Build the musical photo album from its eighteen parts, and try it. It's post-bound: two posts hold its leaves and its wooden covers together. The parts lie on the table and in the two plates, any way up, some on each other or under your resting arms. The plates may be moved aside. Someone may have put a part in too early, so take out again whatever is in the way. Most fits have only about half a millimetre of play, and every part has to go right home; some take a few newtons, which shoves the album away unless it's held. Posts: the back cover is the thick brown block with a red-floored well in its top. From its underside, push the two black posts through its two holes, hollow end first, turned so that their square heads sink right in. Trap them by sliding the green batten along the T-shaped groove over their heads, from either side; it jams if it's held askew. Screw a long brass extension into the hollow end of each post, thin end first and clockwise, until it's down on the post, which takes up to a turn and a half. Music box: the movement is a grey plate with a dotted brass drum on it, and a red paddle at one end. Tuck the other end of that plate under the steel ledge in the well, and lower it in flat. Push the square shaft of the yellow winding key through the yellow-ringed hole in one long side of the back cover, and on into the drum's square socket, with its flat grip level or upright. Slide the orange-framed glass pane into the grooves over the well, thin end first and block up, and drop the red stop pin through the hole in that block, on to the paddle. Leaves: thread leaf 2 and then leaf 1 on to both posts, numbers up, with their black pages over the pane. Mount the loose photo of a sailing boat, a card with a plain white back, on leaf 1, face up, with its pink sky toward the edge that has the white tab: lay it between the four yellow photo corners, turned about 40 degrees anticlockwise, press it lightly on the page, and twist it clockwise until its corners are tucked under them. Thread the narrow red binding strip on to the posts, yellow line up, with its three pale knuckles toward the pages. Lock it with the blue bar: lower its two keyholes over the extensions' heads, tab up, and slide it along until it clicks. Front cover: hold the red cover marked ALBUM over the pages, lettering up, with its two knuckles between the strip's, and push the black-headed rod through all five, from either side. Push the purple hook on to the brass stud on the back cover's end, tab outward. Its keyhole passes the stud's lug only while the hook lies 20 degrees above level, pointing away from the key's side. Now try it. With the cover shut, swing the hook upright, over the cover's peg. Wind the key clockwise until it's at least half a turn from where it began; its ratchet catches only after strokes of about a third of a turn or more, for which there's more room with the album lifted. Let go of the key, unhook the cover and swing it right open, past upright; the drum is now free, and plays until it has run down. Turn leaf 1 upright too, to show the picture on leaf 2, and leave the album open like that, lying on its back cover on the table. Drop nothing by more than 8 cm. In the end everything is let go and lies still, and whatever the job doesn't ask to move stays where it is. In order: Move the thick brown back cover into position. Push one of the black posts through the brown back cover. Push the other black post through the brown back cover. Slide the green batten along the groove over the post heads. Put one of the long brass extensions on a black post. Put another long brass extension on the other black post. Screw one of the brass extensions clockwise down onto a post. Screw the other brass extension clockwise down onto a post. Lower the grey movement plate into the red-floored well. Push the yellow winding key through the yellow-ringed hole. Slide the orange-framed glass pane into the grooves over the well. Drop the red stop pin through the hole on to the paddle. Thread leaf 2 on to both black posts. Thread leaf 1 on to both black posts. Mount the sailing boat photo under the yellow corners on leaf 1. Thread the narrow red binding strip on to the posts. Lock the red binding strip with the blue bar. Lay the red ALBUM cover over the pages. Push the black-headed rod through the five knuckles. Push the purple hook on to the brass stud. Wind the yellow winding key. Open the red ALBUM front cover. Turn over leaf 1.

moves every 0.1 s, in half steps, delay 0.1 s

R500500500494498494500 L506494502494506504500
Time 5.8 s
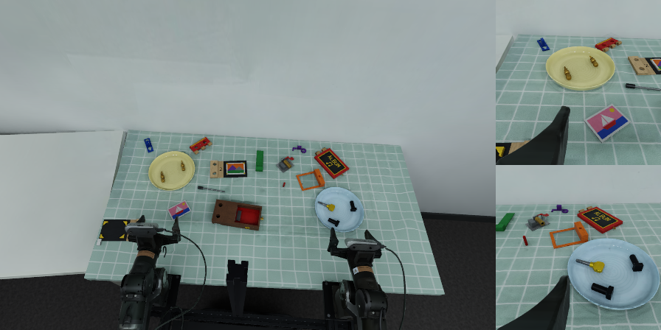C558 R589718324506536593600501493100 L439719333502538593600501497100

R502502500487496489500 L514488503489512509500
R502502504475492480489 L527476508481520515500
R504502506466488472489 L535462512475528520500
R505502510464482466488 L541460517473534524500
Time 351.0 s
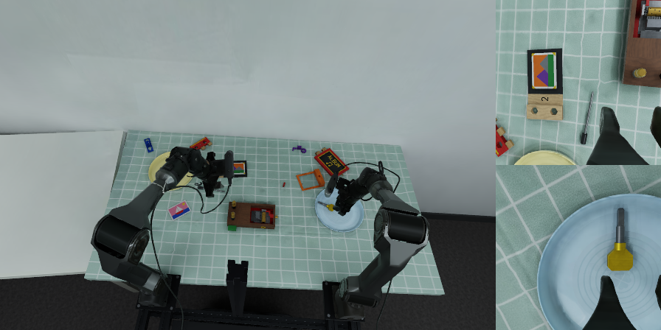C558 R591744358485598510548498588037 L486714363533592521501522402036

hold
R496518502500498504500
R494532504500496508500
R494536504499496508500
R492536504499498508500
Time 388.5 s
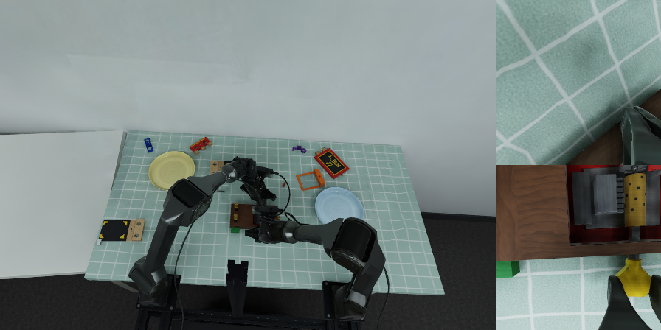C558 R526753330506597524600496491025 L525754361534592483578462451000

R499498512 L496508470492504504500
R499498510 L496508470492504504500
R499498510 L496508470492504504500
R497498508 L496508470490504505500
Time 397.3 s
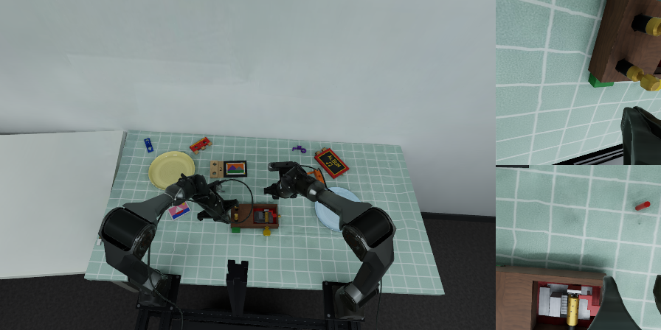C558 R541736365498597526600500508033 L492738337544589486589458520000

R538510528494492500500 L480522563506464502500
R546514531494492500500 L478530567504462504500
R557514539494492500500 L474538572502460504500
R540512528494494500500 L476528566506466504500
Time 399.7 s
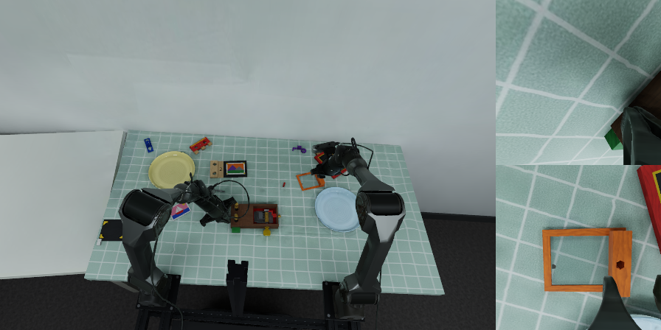C558 R583743390496597525597498524033 L492754343545589491580464548000

R498510498 L489500549514490503500
R496510498 L489502549514490503500
R494510498 L489500549516490503500
R492508499 L489500549516492503500
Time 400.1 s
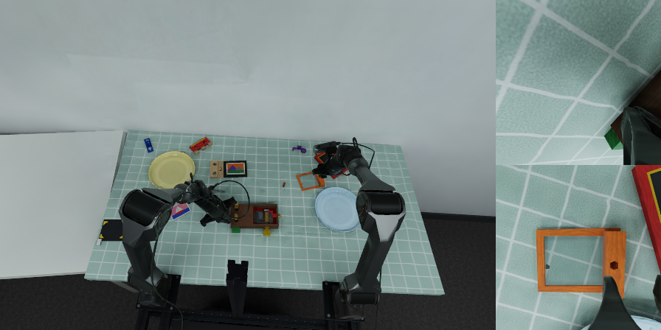C558 R584744390496597525597497525033 L492754343545589491580465548000

R490508497 L489500549514492503500
R488508497 L489500549514490503500
R488508497 L489500549514490503500
R488508497 L489500549514492503500
R488508495 L489500549514492503500
R488508495 L489500549514492503500
R488508495 L489500549514490503500
R488508495 L489500549516492503500
R488508495 L489500549516492503500
R488508495 L487500549516492503500
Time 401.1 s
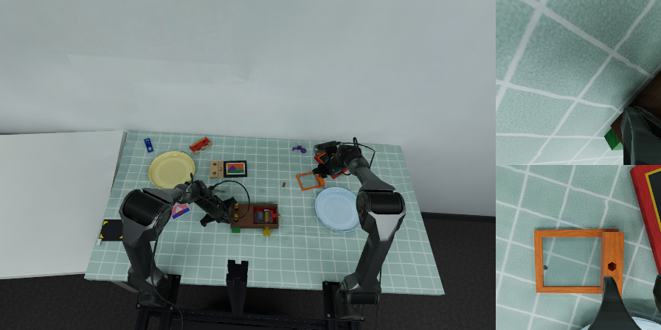C558 R584744391496597526597497525033 L492754343545589491580465548000

R490508495 L487500549514490503500
R492508495 L487500549514490503500
R494506496 L487500549514490503500
R496506496 L487500549516492503500
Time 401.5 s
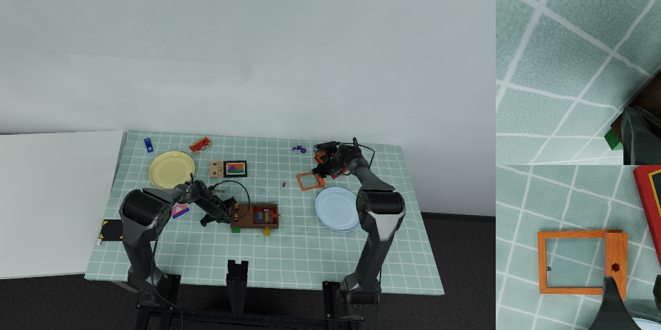C558 R584744391495597525597499524033 L492754343545589491580465548000

R496506496 L487500549516492503500
R496504496 L487500549514492503500
R496504496 L487500549514490503500
R496504496 L489500549514490503500
R496504496 L489500549514490503500
R494504496 L487500549516492503500
R496504496 L487500549516492503500
R496504496 L487500549516492503500
R496504496 L487500549514490503500
R496504496 L489500549514490503500
R498504496 L487500549514490503500
R498504496 L487500549516492503500
R498504496 L489500549516492503500
R498502498 L487500549514492503500
L487500549514490503500
L487500549514490503500
L489500549514492503500
L489500549514492503500
L487500549516492503500
L487500549516492503500
L487500549514492503500
R500500500 L500500500500500500500
hold
L498500506
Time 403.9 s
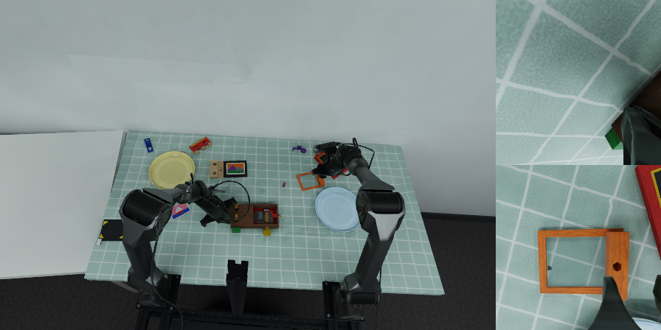C558 R584744390495597525597499524033 L492755342545589489581465548000

L495500522506496502500
L494500530510494501500
L495500522506496502500
L499500508502498500500
L500500500500500500500
hold
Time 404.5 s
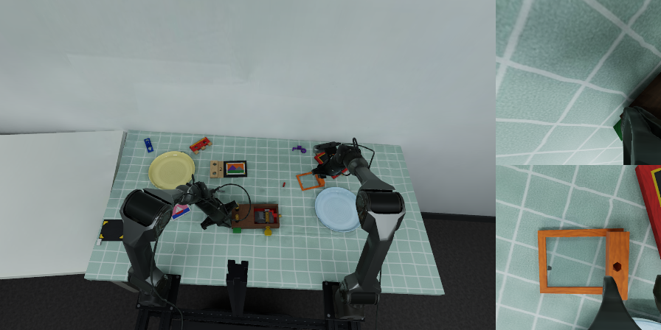C558 R584745390495597525597499524033 L493755339545588485582467547000

L497500510
L497500518506496500500
L495500520506496500500
L495500522506496502500
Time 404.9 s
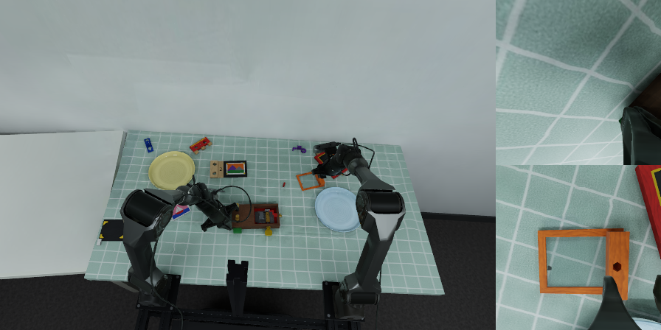C558 R584745390495597525597499524033 L493755337545588483582467547000

L495500522506496502500
L495500522508494500500
L496500524508496500500
L496500524508496501500
L496500524508496501500
L496500524508496501500
L496500524508496501500
L496500524508496501500
L496500524508496501500
L496500526508496501500
L496500524508496501500
L496500524508496501500
L496500524508496501500
L496500524508496501500
L496500524508496501500
L495498522508496500500
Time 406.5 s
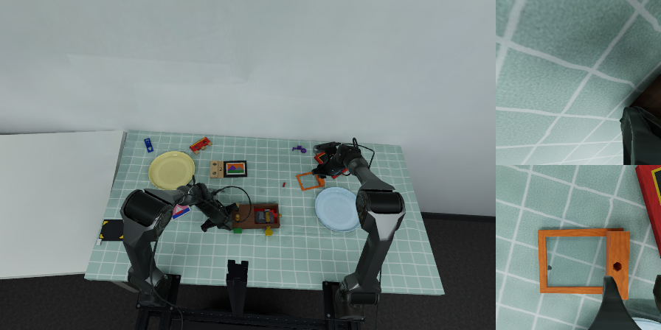C558 R584745390495597525597499524033 L493755337545588483582467547000

L497498518506498500500
L499498514
L499498512
L499498510
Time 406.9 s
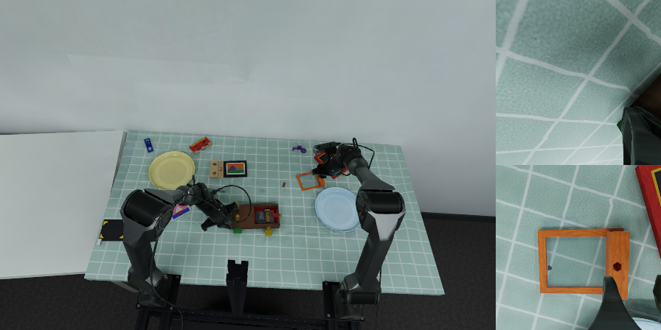C558 R584745390495597525597499524033 L493755338545588485582467547000

L497498510
L499498510
L499498510
L499498510
L499498508
L499498508
L499500508
L499500508
L499500508
L498500506
L498500506
L498500506
L498500504
L498500504
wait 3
R496518504 L490500503
R490536507502498500500 L480500503
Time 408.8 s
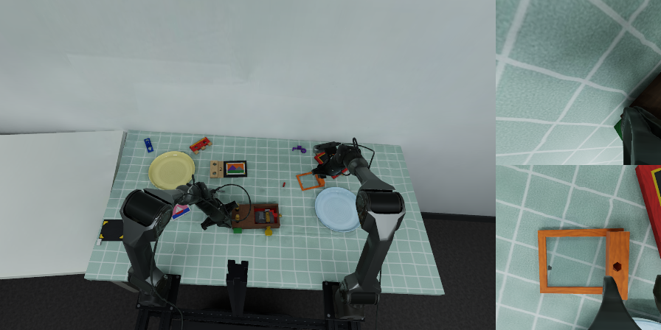C558 R584745390495597525597499524033 L493755339545588486581466547000

R489542509 L481500515506494502500
R491540511 L487500523508490501500
R494528506 L493500514506492502500
R496520506 L495500516506490502500
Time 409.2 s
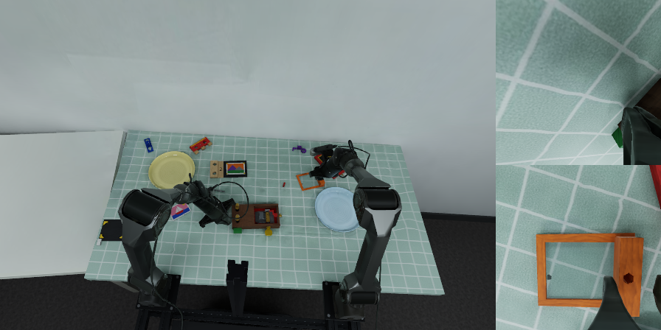C558 R582750391494597525597499525033 L491755342545589490580465548000

R498516504 L495498518506490502500
R498514504 L497496516506490502500
R498512504 L499496516506490502500
R498512504 L499496516506490500500
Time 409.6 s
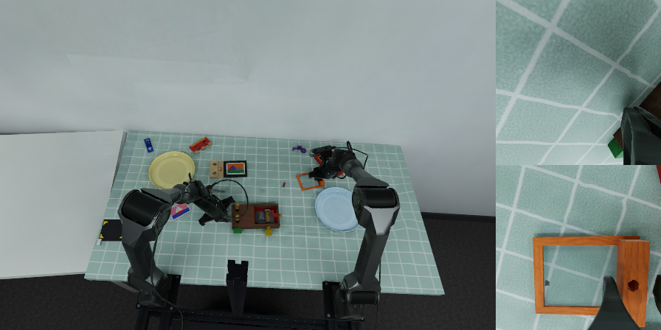C558 R582753392494597524597499525033 L490755345544590495579464549000

R498510504 L499496512504492500500
R498508504 L505496510504494500500
R498506504 L508496507502494500500
R498504504 L510496505
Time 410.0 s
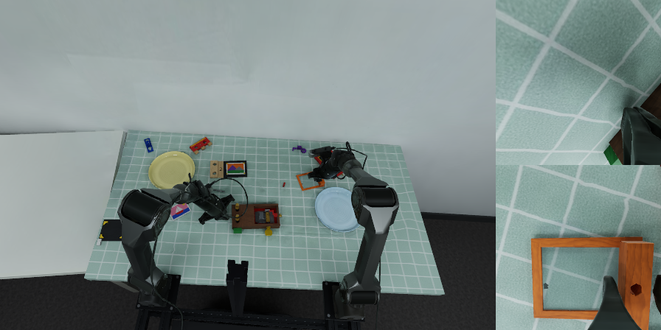C558 R582754392494597524597499525033 L490755347543590498578463550000

R498504504 L512496501
R498502504 L512498497
R500502504 L512498497
L510498497
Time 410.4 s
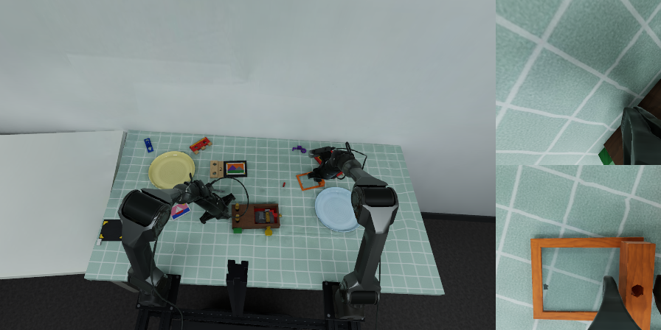C558 R582754392494597524597499525033 L491755348543590500577463551000

L508498498
L506500498
L506500498
L504500498
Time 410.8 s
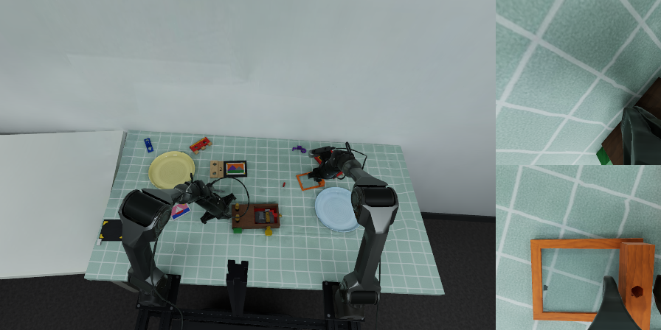C558 R582754392494597525597499525033 L491755348543590500577463552000

hold
hold
R500502496
hold
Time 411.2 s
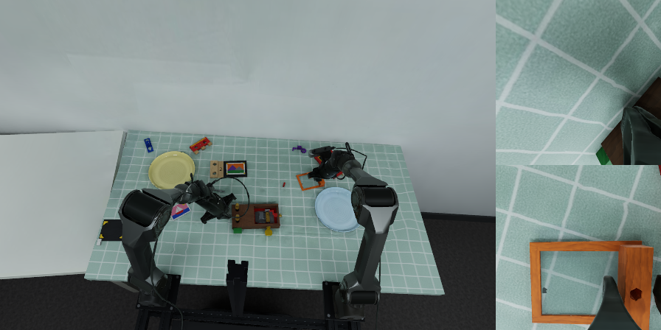C558 R582754392494596526597499525033 L491755348543590500577463551000

hold
hold
hold
R498498500500498500475
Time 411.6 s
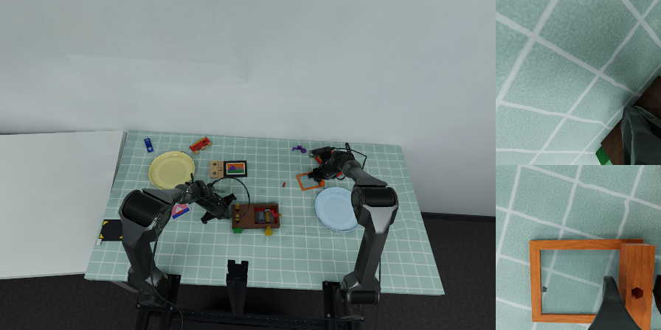C558 R582755392494597525597499525033 L492755348543590500577463552000

R498498500500498500475
R500500500500498500488
R500498500500500500490
R500498500500500500490
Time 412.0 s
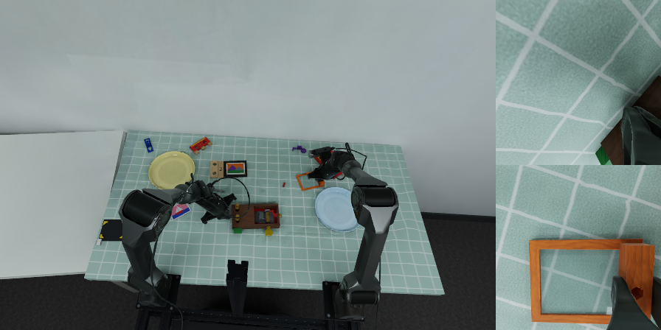C558 R582755392494597525597499526019 L492755348543590500577463552000

R500500500500500500490
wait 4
R500474500
R502450500
R487426487502506500490
R475406480504510500490
R462414462504516500490
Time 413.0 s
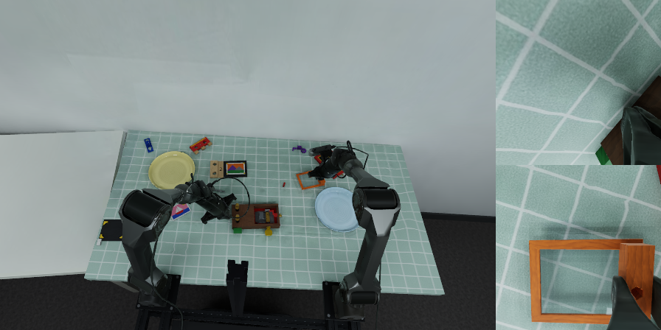C558 R580749391494596526597500525019 L492755348543590500577463552000

R457432447504518498490
R456446435502518498490
R471462450502514498490
R475472447502516498490
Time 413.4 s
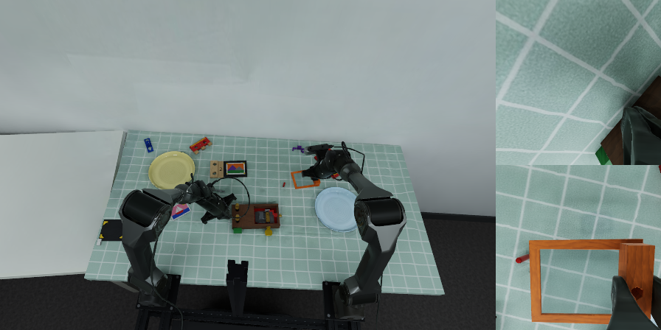C558 R571737382496596529599499516019 L492755348543590500577463552000

R474480435502518498490
R471484426502520498490
R477484447504516498490
R483494449504514500490
